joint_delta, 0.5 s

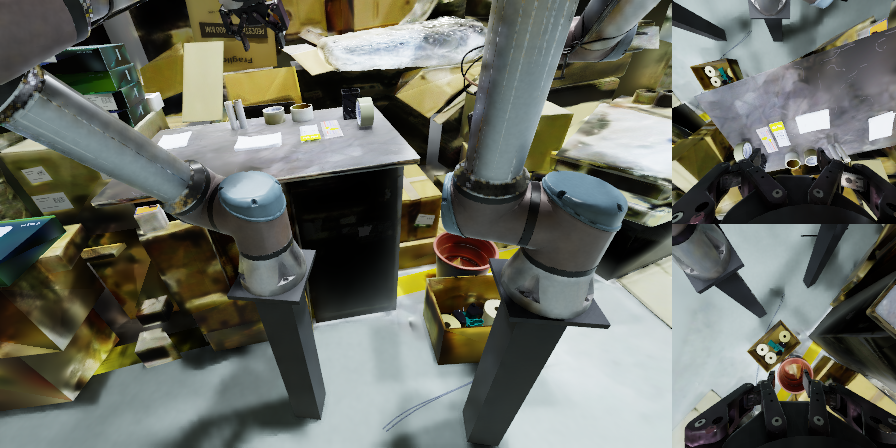R joints 76 -100 129 -118 -90 18, 388 -244 797, -1 0 -100, 53 85 -1, 47. L joints 73 -126 112 -102 -82 -14, 370 341 1080, 46 0 -89, 2 100 0, 88. Camera -475 19 1159, 79 17 -58, 16 -98 -8

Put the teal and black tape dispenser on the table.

R453789651060501645493
